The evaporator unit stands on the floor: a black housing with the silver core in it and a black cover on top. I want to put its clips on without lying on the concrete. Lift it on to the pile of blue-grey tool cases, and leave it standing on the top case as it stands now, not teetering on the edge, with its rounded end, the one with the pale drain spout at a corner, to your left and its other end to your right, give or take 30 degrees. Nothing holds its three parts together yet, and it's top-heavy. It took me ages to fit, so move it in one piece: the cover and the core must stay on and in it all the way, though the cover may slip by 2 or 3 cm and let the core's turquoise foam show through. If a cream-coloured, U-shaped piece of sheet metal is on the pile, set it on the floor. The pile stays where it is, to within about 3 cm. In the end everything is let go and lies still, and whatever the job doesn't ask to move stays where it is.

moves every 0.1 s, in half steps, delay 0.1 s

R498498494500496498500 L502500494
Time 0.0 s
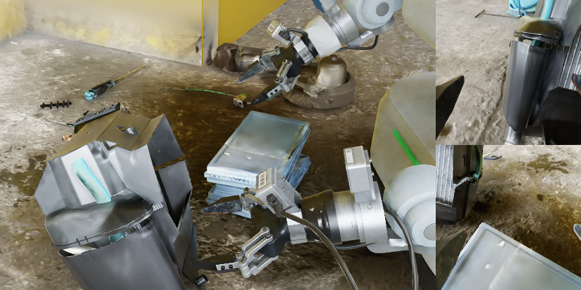C532 R511624491421558481478502597102e653547529 L489627387404526510509495599102e645568377

R498496490502492496500 L504500488
R491488480504484492460 L509500470e502486450
R489482470504478488460 L514500458e502480438
R481474459504474488460 L515502461
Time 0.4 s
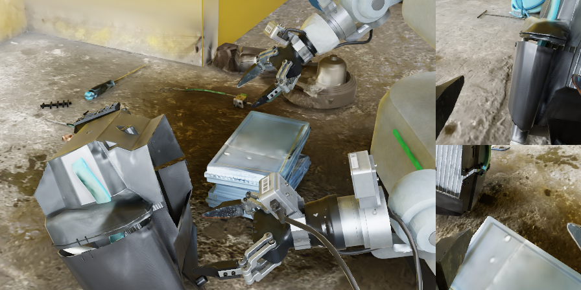C532 R512624487426563476469501595083e649548534 L490626383404526510509495599101e645567372

R482476453506470488460 L517504461
R480476449508468488470e415528567 L513502466
R480478447510468488482e401530568 L509502474
R480480443512466490494 L504502490e501494482
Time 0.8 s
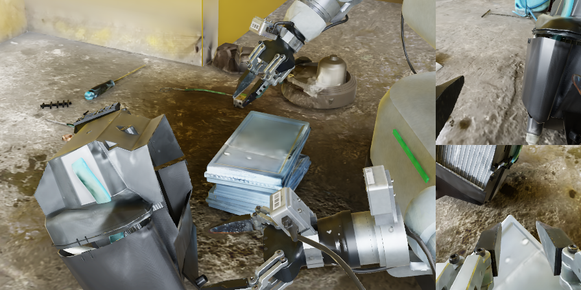C532 R510621479440573465450501587035e633552547 L493626376404526510509495599101e646564366

R480484439512466492500 L502502494e499494484
R486496447518464493500
R488498444518466493500e261430567
R484502445518466495500e277432526
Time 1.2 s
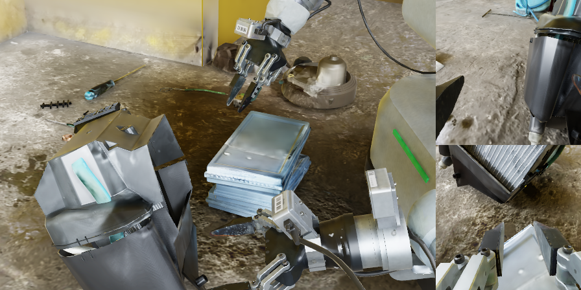C532 R507619466455580460432499574031e593544570 L493626375404526510509495599101e646563364

R480502443520466497500e282428496
R476508445522464497500e283422470
R476510443526462497500e286416444
R472516445528462499500e293410418
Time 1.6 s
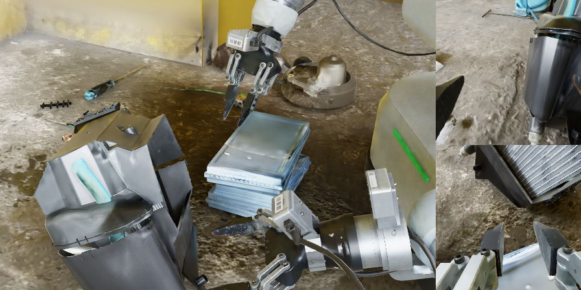C532 R506620454467585459419497558031e555533569 L493626375404526510509495599101e646563364

R468516445528462501500e310406399
R468520449528464503500
R470524447524466503500
R479516469514480503500
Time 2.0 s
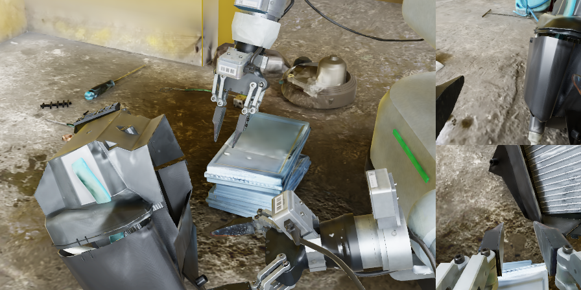C532 R503624441478592467406490534031e521519550 L493627375404526510509495599101e646563364

R479516475514484503500e443452422
R487522466516482501500e440448404
R479516459514480503500
R481516473512484502500
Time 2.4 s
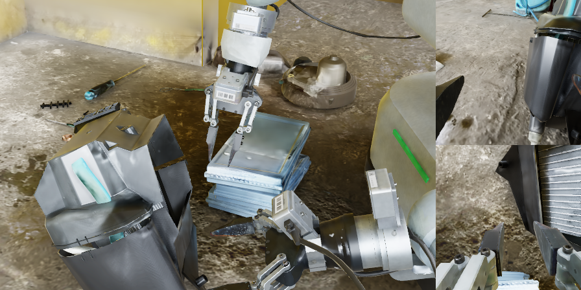C532 R501628433482595474403487519031e508510531 L493627375404526510509495599101e646563364

R485514479510488502500e473464431
R489512482508490500500e476460433
R486508489508492500500
R488508492506494502500
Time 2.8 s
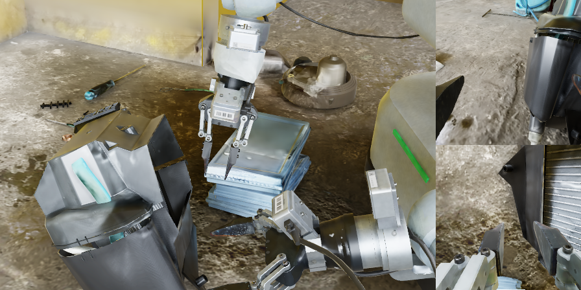C532 R499631428485596478401486509031e503504518 L493627375404526510509495599101e646563364

R492506492504494502500e490466454
R496506492504494500500e488456444
R488506496506494502500
R488508494504494502500
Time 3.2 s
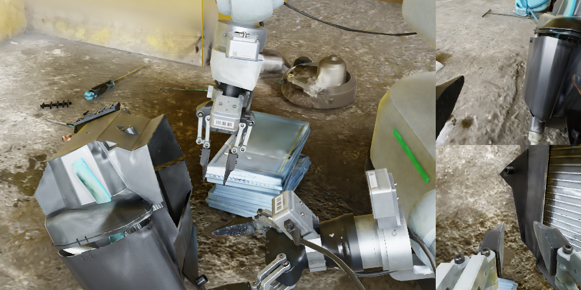C532 R499632426485597480401486505031e501499509 L493627375404526510509495599101e646563364

R494504496e497482470
R496500500e499482478
R494498504
R498500502
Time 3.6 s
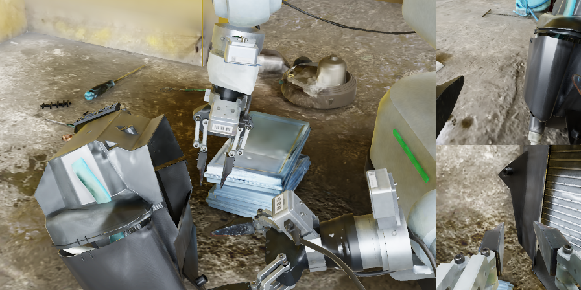C532 R498633425485597481401485502031e500496505 L493627375404526510509495599101e646563364

hold
hold
R492504500502502498500
R486510499
R470520497504500494500
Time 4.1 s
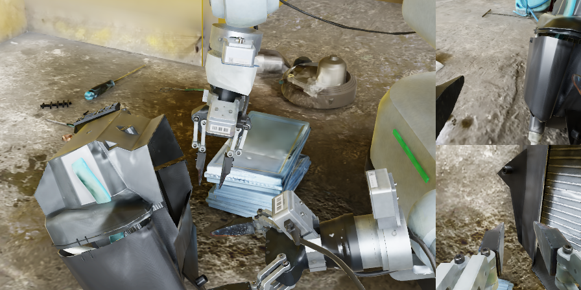C532 R497633425486597482401486503031e500496504 L493627375404526510509495599101e646563364

R462528497506500490500e497498460
R450536496506502494500e498506458
R452540498504502494500
R470552497502502494500
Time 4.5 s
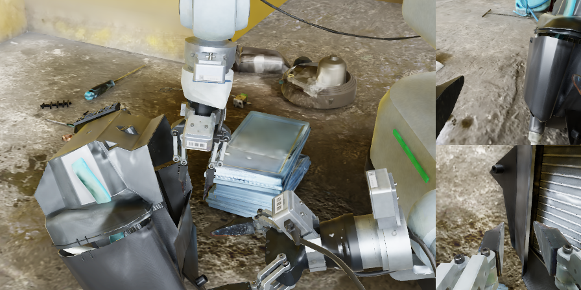C532 R491639424492599485400492502031e500498497 L493627375404526510509495599101e646563364

R480560495502502496500
R496564494502500494500
R498564492500500494500
R498560494e508562494
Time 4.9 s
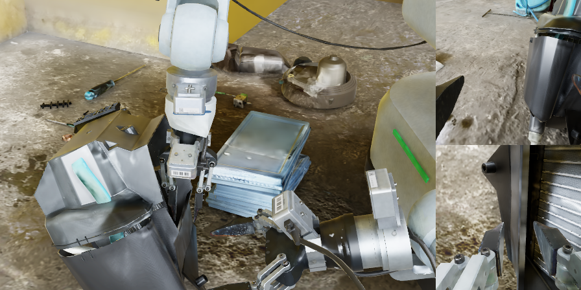C532 R488650423496599486400496503031e501506492 L493627375404526510509495599101e646563364

R500556496500500496500e510562498
R506548492500502492500
R500542492
R500530494
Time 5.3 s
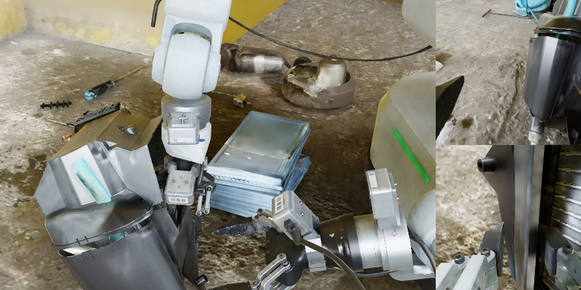C532 R488661422499599487400500503031e502516490 L493627375404526510509495599101e646563364

R504522498498500498500
R502510496498500498469
R500504498500500498469
R496500500500500502480
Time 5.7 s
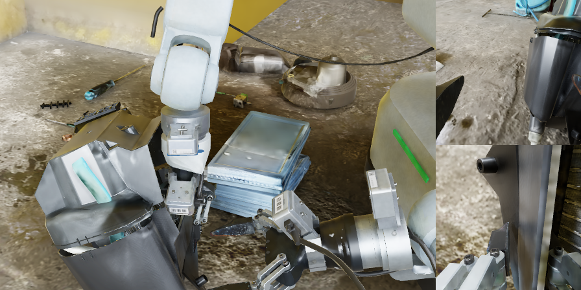C532 R489664421502599486400502503020e503520489 L493627375404526510509495599101e646563364

R488498498500500504483
R486496497500500504484
R486496497500500504484
R486490497
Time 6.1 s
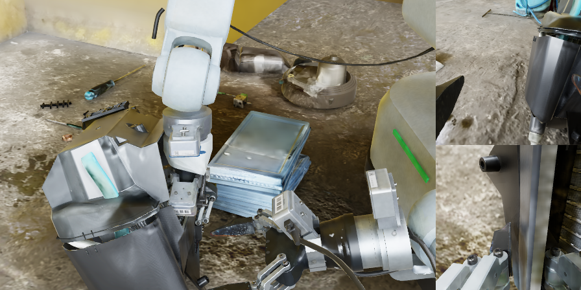C532 R490665422502599486400503503018e503520490 L493627375404526510509495599101e646563364

R488484498
R488468498500498500490e495488516
R490454494e493478520
R491446486496500496490
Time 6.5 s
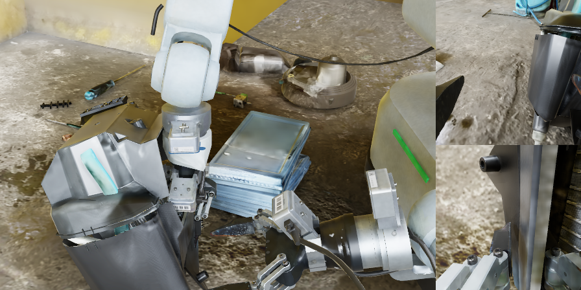C532 R489662423502599488400503502018e503519491 L493627375404526510509495599101e646563364

R495446484
R494458488498498498490
R494468490
R496478492
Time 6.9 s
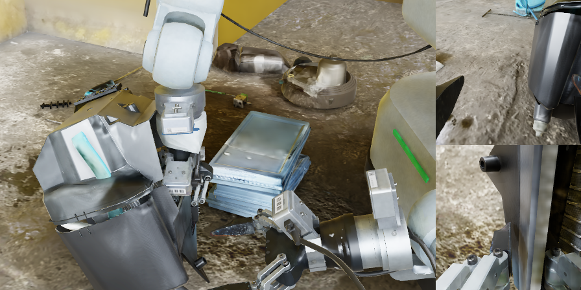C532 R489655423505599488400505502018e502515493 L493627375404526510509495599101e646563364

R496486490
R496488490
R496490490
R496490490
R494490490
R496490492
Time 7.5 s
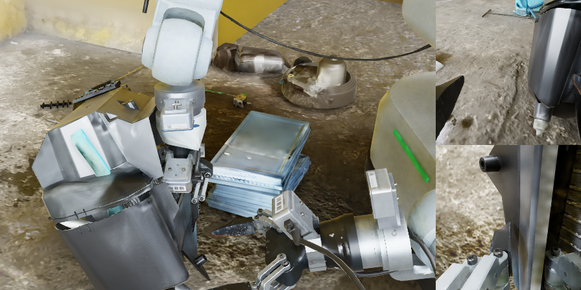C532 R489654422505599487400505501018e502513493 L493627375404526510509495599101e646563364

R498494496
hold
hold
hold
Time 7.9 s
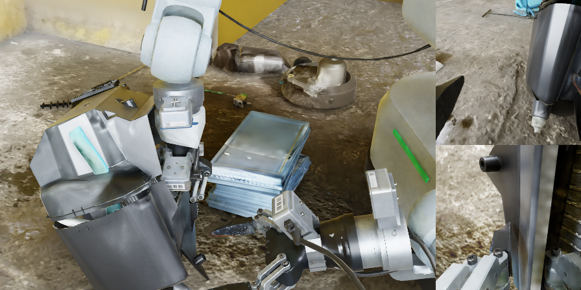C532 R488653421505599487400505501018e501513493 L493627375404526510509495599101e646563364

hold
R500494506
R502486510500498500490
R503472524500494500490
R505462536500492500490
R512452554502492500490
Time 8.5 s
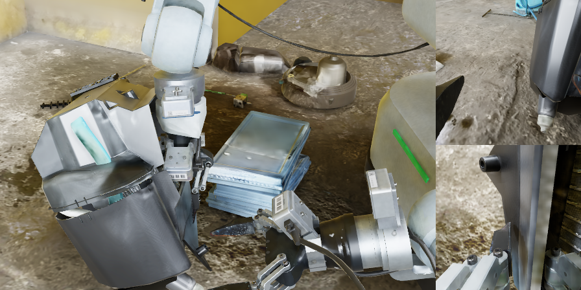C532 R489650423505599486400505500018e501510496 L493627375404526510509495599101e646563364

R518446563502490500490
R528446567502492500490
R534448567
R540456566
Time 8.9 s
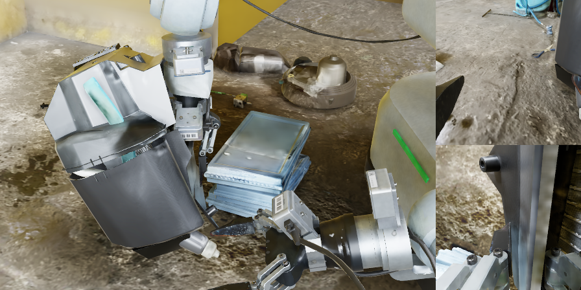C532 R492638436506599487400505495018e501497507 L493627375404526510509495599101e646563364

R542464560e511440536
R532476543e508446512
R534480545
R538480553500504500490
